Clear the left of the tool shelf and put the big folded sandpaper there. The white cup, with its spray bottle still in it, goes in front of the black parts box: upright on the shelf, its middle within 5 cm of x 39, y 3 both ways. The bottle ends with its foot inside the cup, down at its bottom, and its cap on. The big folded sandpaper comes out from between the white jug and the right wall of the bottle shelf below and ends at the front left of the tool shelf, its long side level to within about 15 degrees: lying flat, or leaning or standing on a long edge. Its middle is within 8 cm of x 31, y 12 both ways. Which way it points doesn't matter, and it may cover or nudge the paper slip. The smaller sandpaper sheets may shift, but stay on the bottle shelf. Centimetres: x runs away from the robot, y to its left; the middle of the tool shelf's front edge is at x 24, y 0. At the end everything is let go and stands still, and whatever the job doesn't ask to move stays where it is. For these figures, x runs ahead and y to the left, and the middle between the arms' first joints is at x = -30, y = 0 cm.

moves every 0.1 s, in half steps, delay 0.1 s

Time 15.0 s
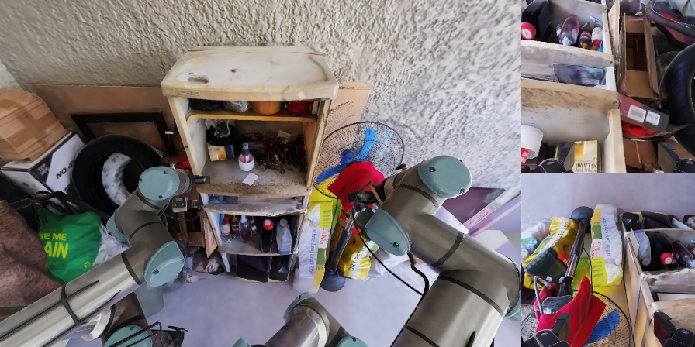C545 R583635353504588548400501507087 L434645385493574567400497493087

L342464395478522497500
L376470416482518498500
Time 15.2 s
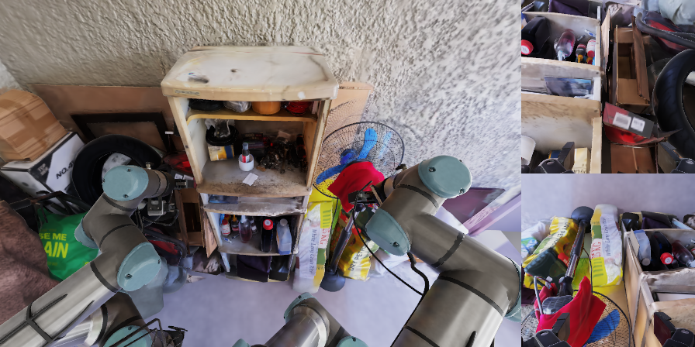C545 R583635353504588548400501507087 L423643378497577564400498498087

L403474435488514498500
L437482458492508497500
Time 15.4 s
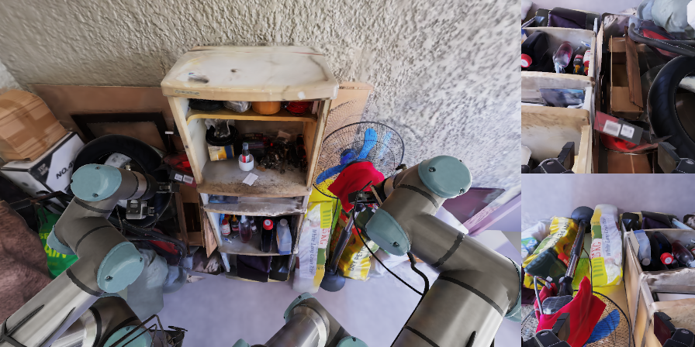C545 R583635353504588548400501507087 L415641373500580560400498503087

L461488473496504498500
L478492485
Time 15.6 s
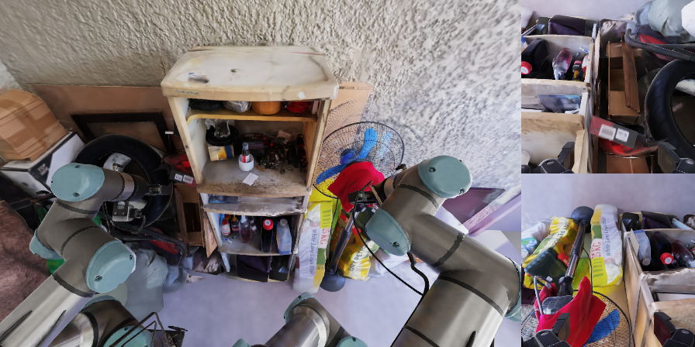C545 R583635353504588548400501507087 L411640370502581559400499505087

L489494493
L492496497
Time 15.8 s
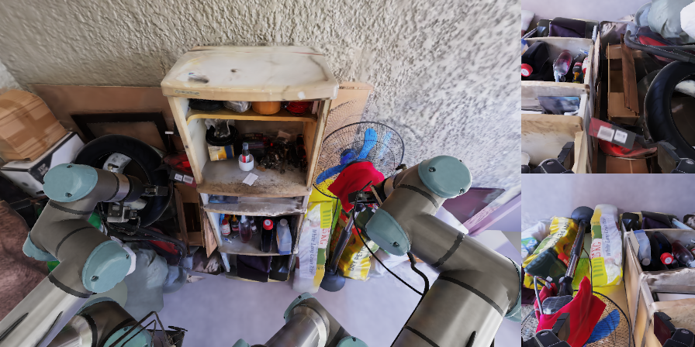C545 R583635353504588548400501507087 L409640369503581558400499506087

L494496497
L496496499
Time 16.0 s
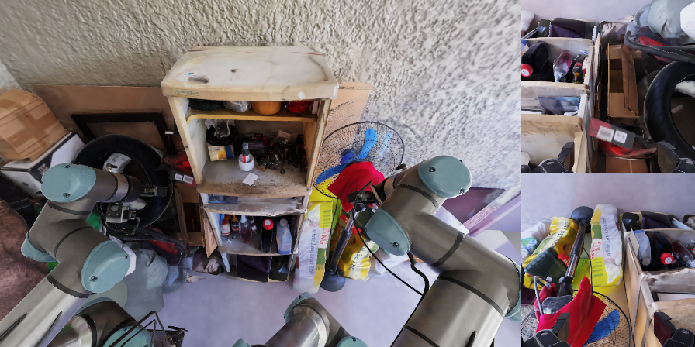C545 R583635353504588548400501507087 L409640369503581558400499506087

hold
hold
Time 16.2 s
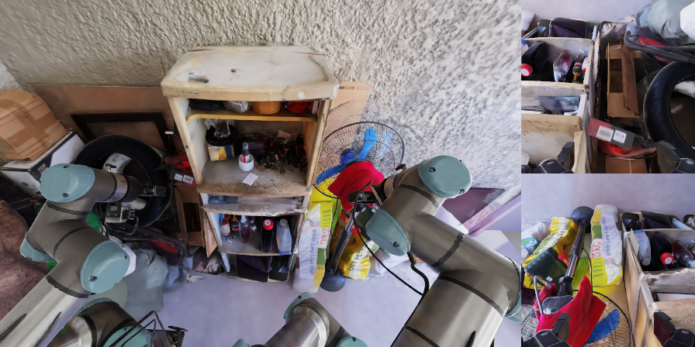C545 R583635353504588548400501507087 L408640369503581558400499506087

hold
hold
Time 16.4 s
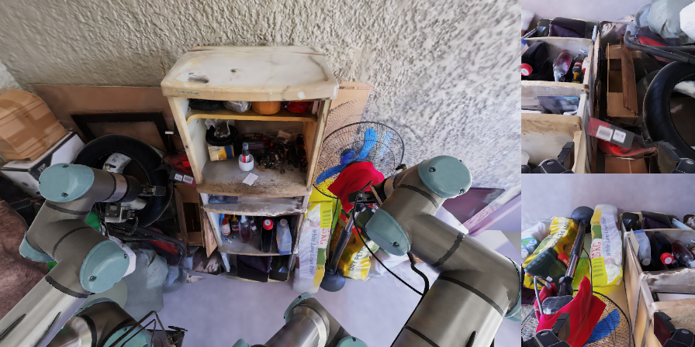C545 R583635353504588548400501507087 L408639369503581558400499505087

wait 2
R496514503500500500460
R491530507500500500460
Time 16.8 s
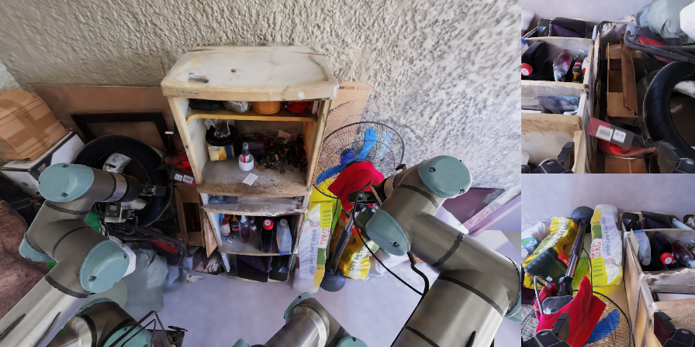C545 R583635353504588548400501507087 L408639369503581558400499505087

R482566516500500500460
R473598525
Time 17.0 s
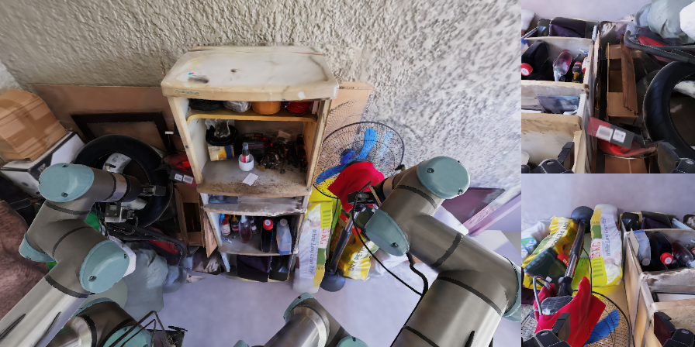C545 R583637353504588548400501507082 L408639369503581558400499505087

R463638534500500500467
R454670543502500500481
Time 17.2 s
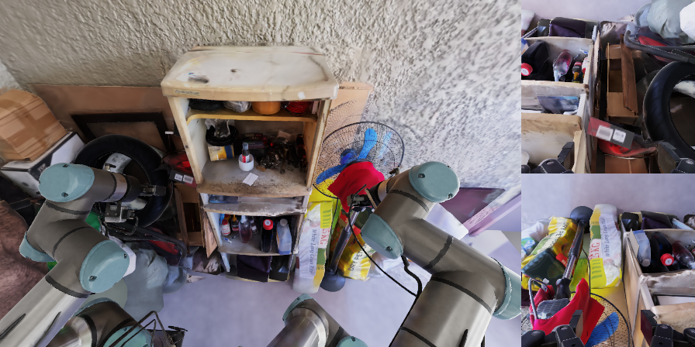C545 R581643355504588548400501507050 L408639369503581558400499505087

R448692548502500500495
R443708551
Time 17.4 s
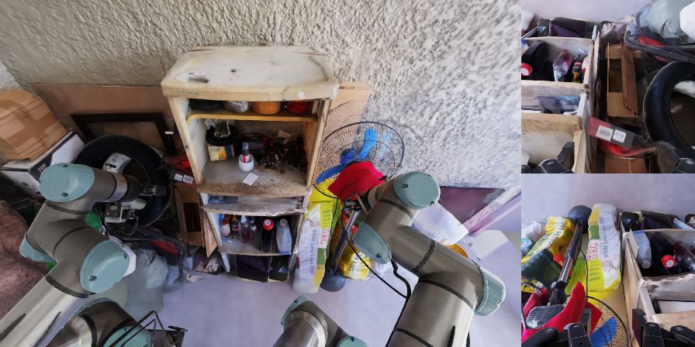C545 R579651357504588548400501507046 L408639369503581558400499505087

R439714551
R437718551
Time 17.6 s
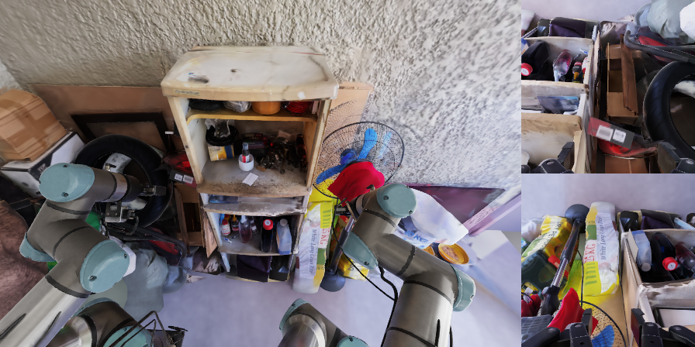C545 R576663360504587548400501507045 L408639369503581558400499505087

R437718551
R437718549
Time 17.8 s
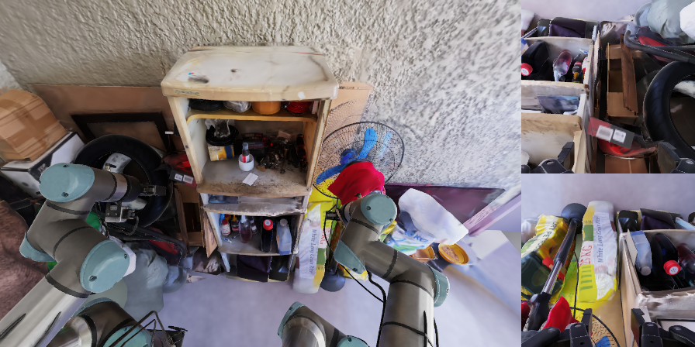C545 R573676364504587549400501507045 L408639369503581558400499505087

R437718549
R437718549502500502500
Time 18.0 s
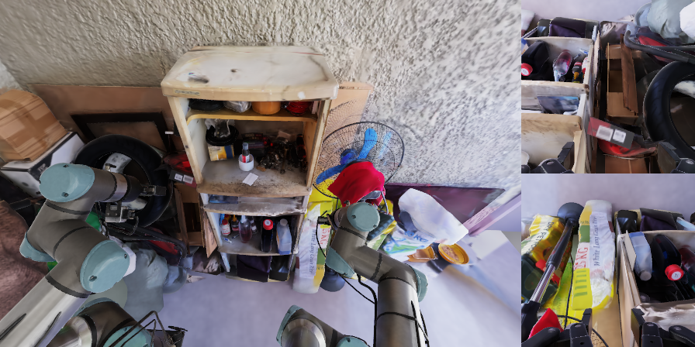C545 R569689367504587549400501507045 L408639369503581558400499505087

R437718549
R437718549
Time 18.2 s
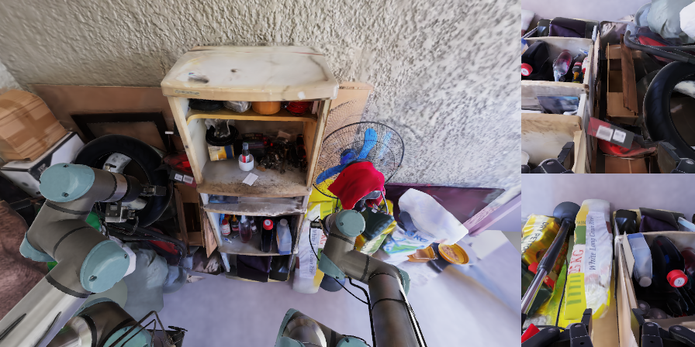C545 R566702370504587549400501507045 L408639369503581558400499505087

R438718547
R438718547
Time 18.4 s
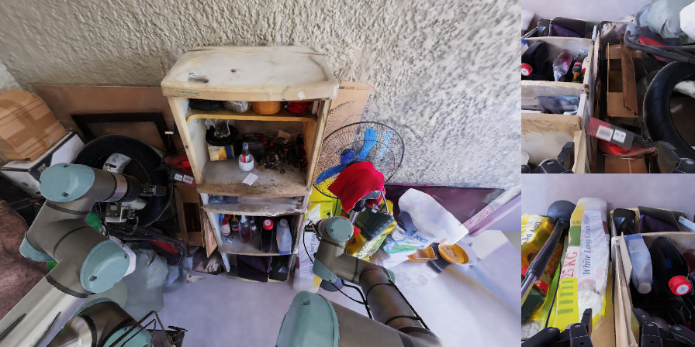C545 R562715374504587549400500507045 L408639369503581558400499505087

R442700543
R447684538
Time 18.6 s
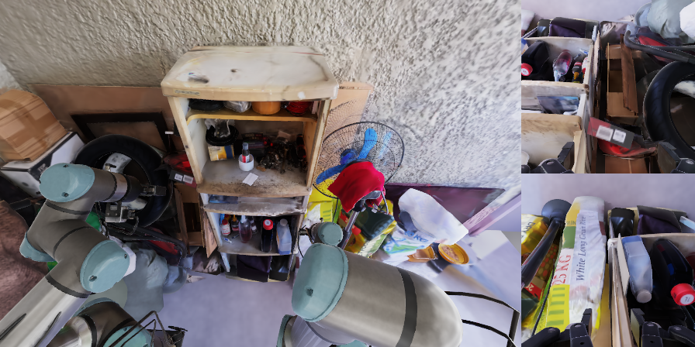C545 R559728377503587549400500507045 L408639369503581558400499505087

R456646529
R467614524
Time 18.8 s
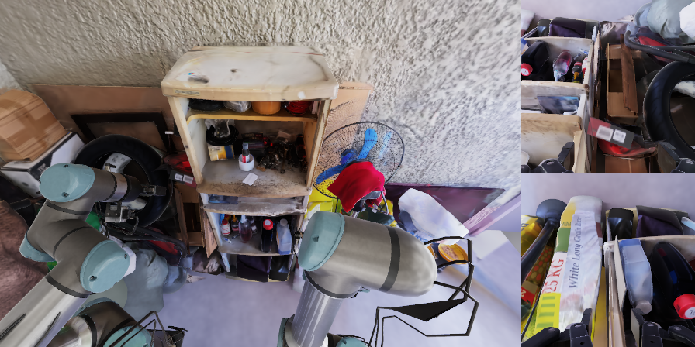C545 R555742380503587549400500506045 L408639369503581558400499505087

R478576515
R487546508
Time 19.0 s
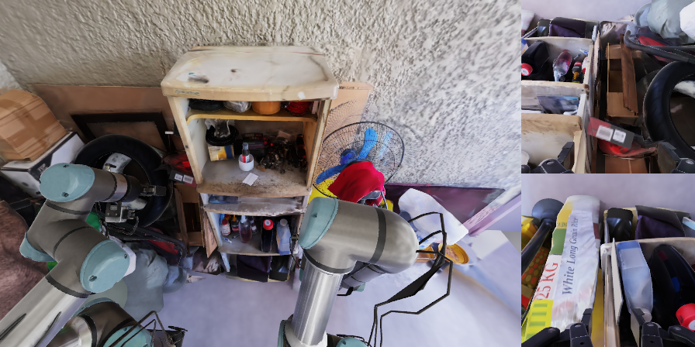C545 R553747381503587549400500506045 L408639369503581558400499505087

R493524505
R498512504
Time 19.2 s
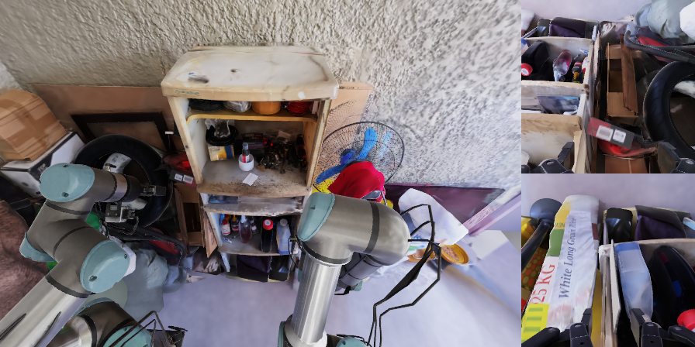C545 R552750382503587549400500507045 L408639369503581558400499505087

R500506502
hold
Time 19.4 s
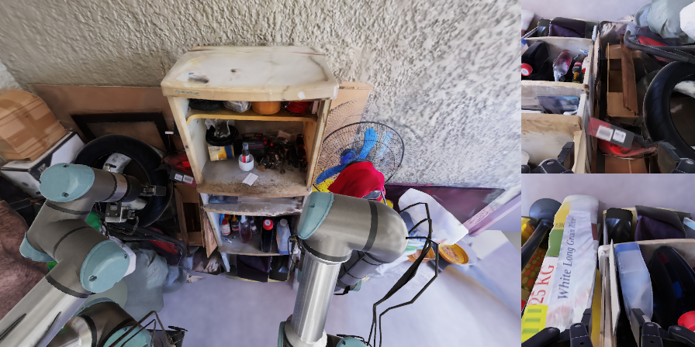C545 R552751382503587549400500507045 L408639369503581558400499505087

hold
hold
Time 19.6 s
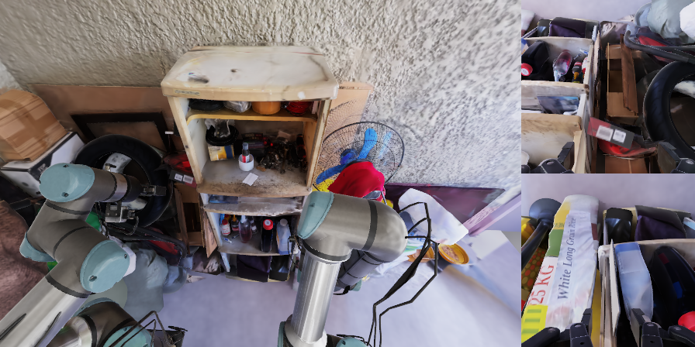C545 R552751382503587549400500507045 L408639369503581558400499505087

hold
hold
R497508508502500500490
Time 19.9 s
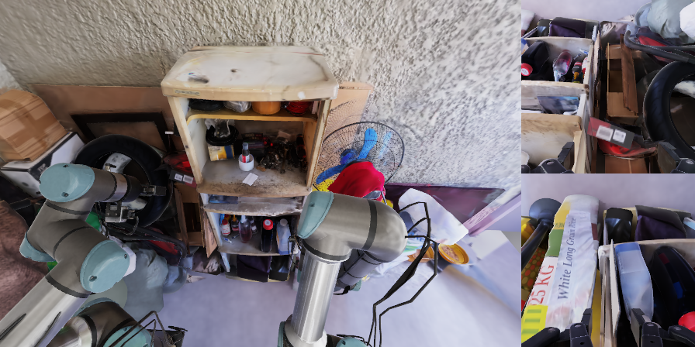C545 R552751382503587549400500507045 L408639369503581558400499505087

R494516513502502500490
R490536529502504500490
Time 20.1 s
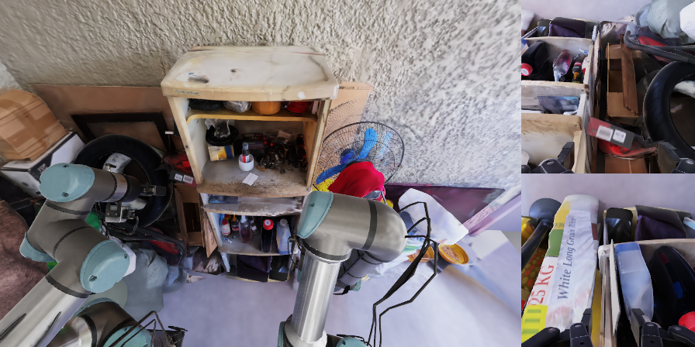C545 R552752382503587550400500507045 L408639369503581558400499505087

R487552541502508500490
R486562547502508500500
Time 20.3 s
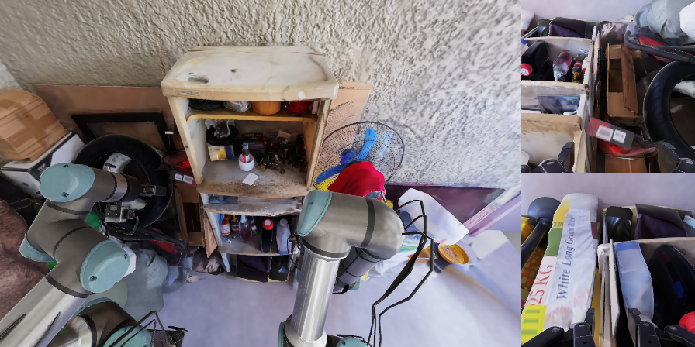C545 R551753383504587550400500507037 L408639369503581558400499505087

R488566549500508500500
R492568545
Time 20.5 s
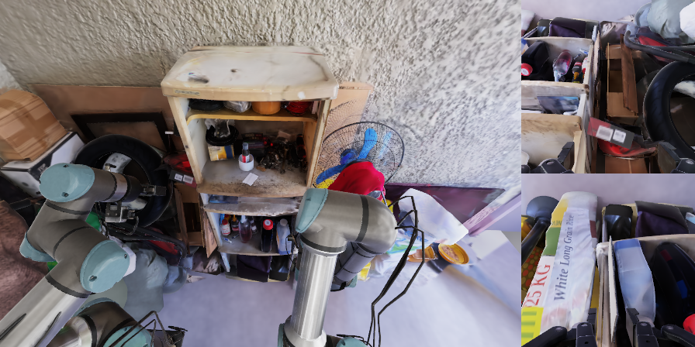C545 R550758387505586550400500509035 L408639369503581558400499505087

R496568544
R499560536
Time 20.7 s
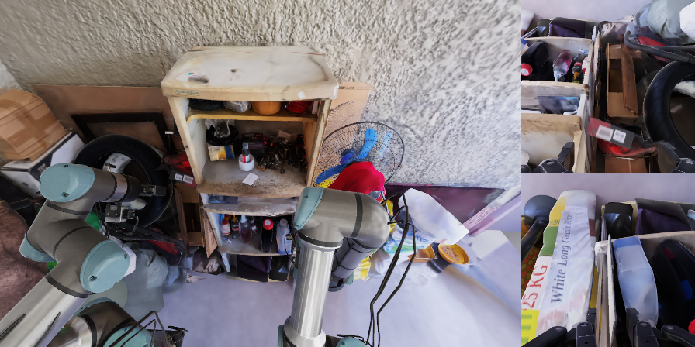C545 R550761389505586550401500510035 L408639369503581558400499505087

R500552530
R501538520500500500465
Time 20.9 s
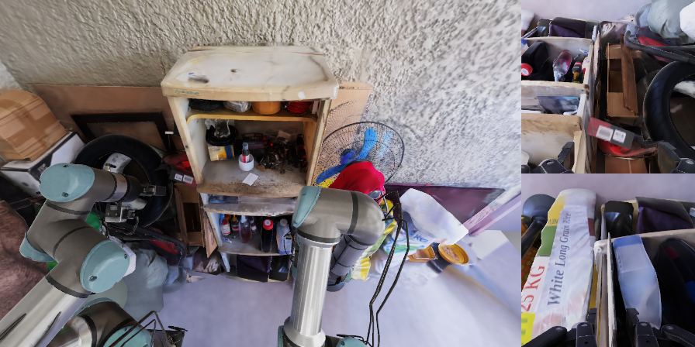C545 R550765392506587550401500511035 L408639369503581558400499505087

R500524514500500500465
R501514508500500500465
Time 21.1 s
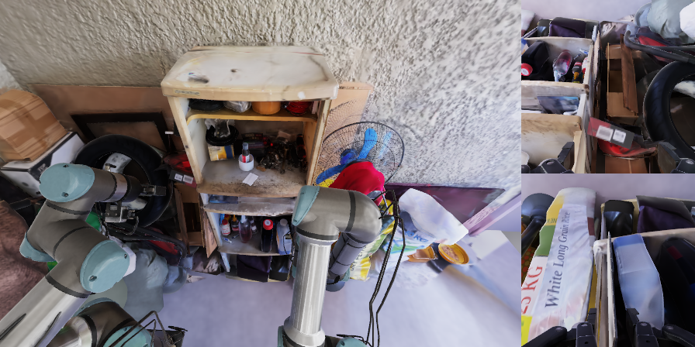C545 R550767393506587550401500511035 L408639369503581558400499505087

R499506504
R500504502500500500474
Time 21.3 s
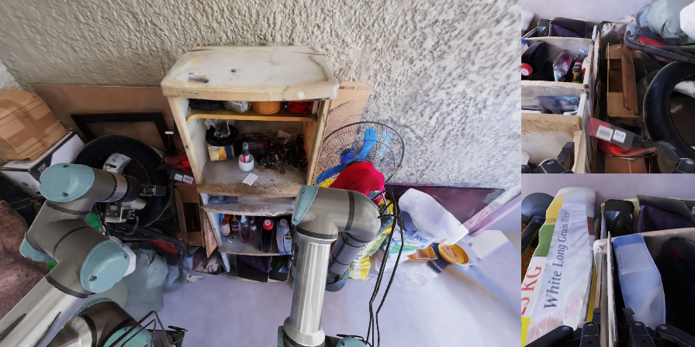C545 R550768394506587550401500511012 L408639369503581558400499505087

R500502500500500500488
hold
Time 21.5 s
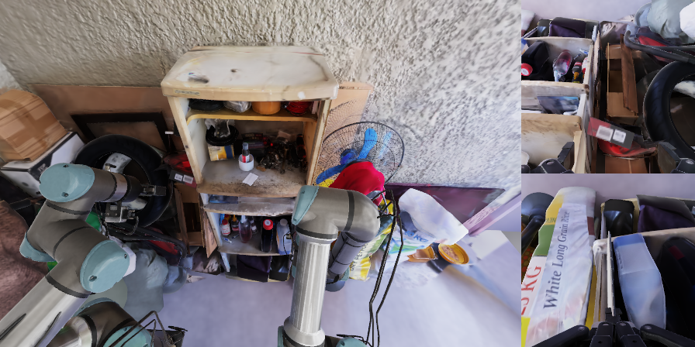C545 R550768394506587550401500511001 L408639369503581558400499505087

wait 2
R500488498
R500474498
R499448494
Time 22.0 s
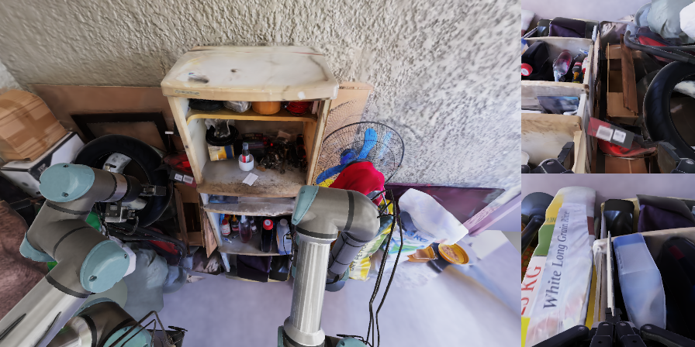C545 R550768394506587550401500511001 L408639369503581558400499505087

R499424490
R498410469
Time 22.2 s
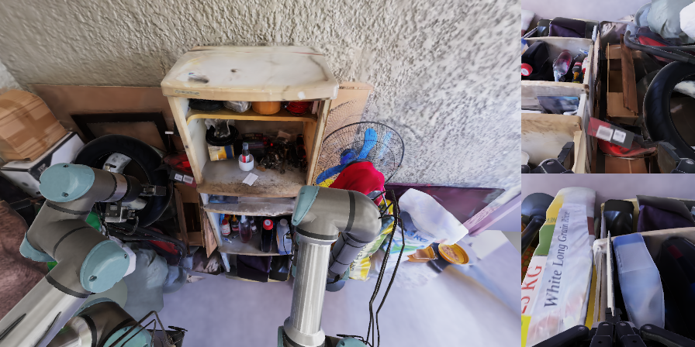C545 R550766394505587550401500511001 L408639369503581558400499505087

R495406447
R491414412
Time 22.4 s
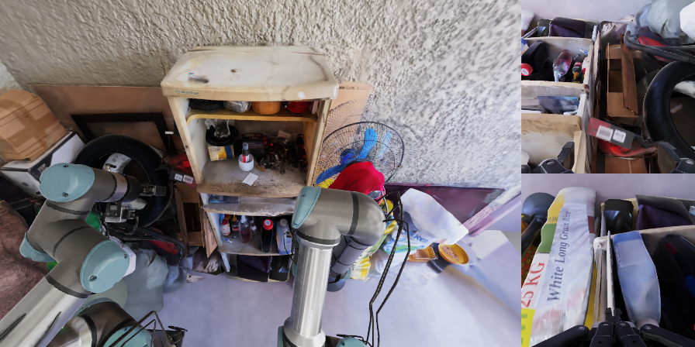C545 R550761392506587550401500511001 L408639369503581558400499505087

R489424382
R486436359
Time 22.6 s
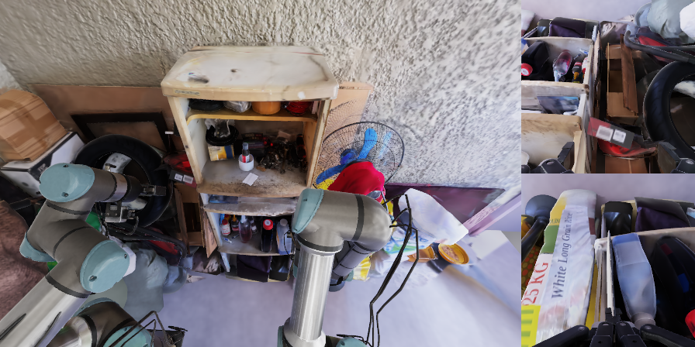C545 R549756388506587550401500511001 L408639369503581558400499505087

R483444345
R485450351
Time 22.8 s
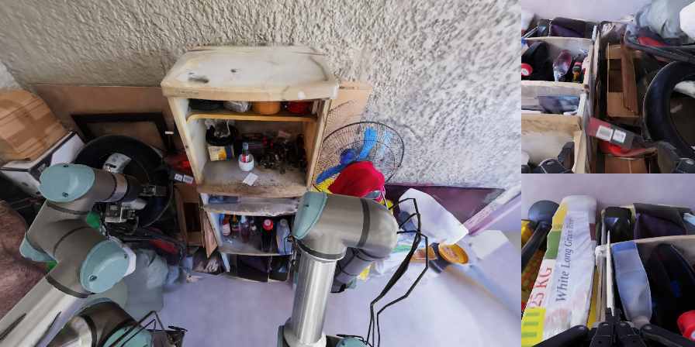C545 R548751378506587550401500511001 L408639369503581558400499505087

R486456359
R488466386
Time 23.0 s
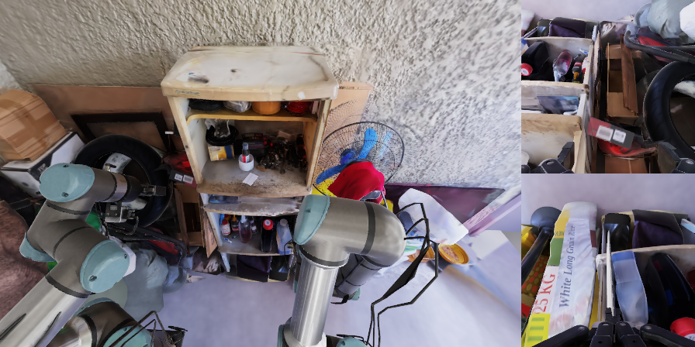C545 R548749371506587550401500511001 L408639369503581558400499505087

R489472410
R493482441
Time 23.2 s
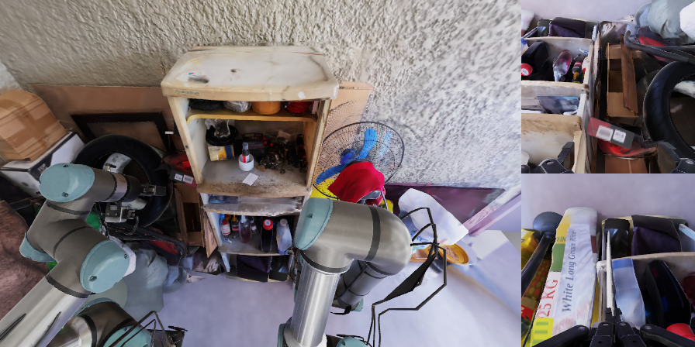C545 R547747363506587550401500511001 L408639369503581558400499505087

R497488463
R499492480
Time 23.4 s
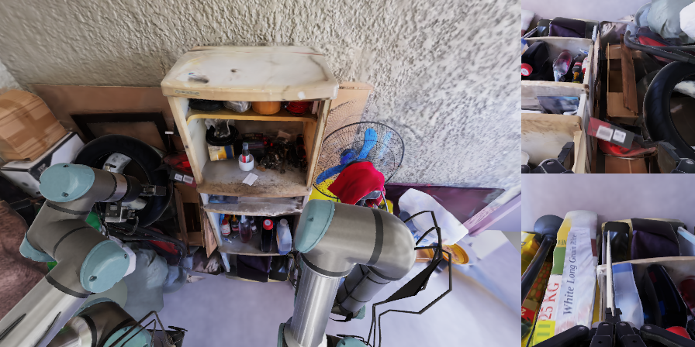C545 R546745359506587550401500511001 L408639369503581558400499505087

R499496490
R499496496
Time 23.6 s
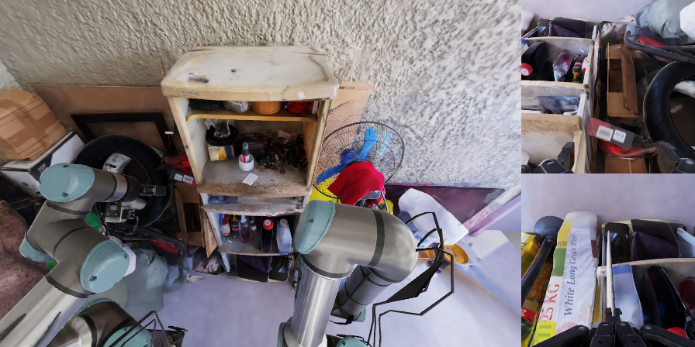C545 R546745358506587550401500511001 L408639369503581558400499505087

hold
hold
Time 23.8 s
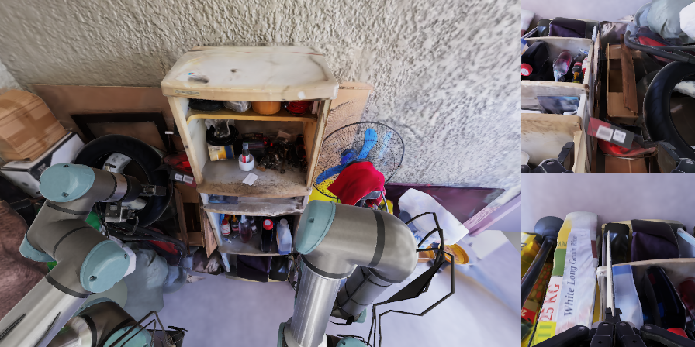C545 R546745357506587550401500511001 L408639369503581558400499505087

hold
hold
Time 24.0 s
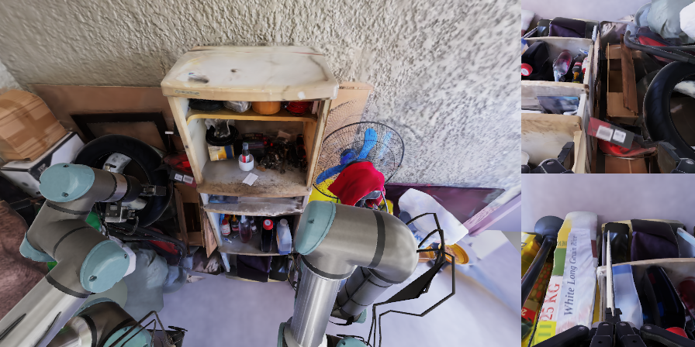C545 R546745357506586550401500511001 L408639369503581558400499505087

hold
hold
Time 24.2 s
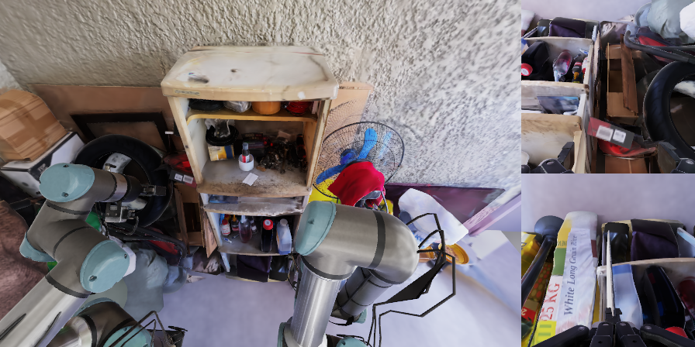C545 R546745357505587550401500511001 L408639369503581558400499505087

hold
R488490500501500506498
R478478501501500510498
R449450504503498525498
R427424503503498537498
